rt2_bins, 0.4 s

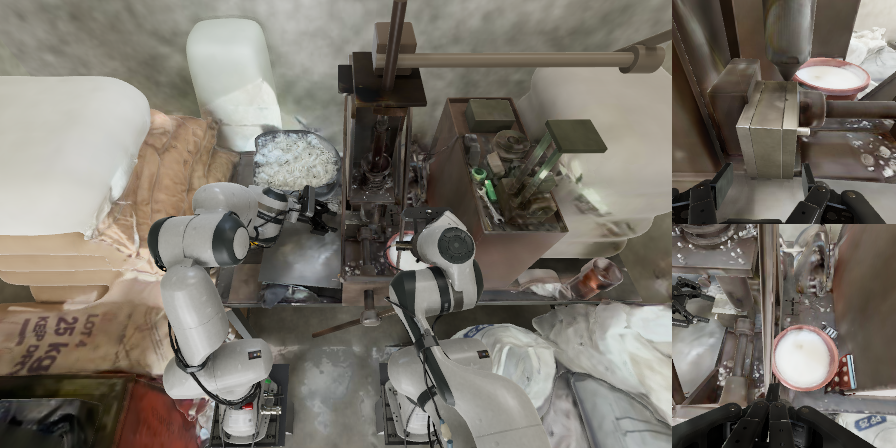R 318 -241 389, 49 -1 -87, -1 -100 0, 1. L 555 -20 149, 0 -87 -50, -100 0 0, 70. Camera -171 -8 1266, 54 -1 -84, -1 -100 0

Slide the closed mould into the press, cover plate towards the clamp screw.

0 128 128 128 128 128 128 254 128 128 128 128 128 128 230
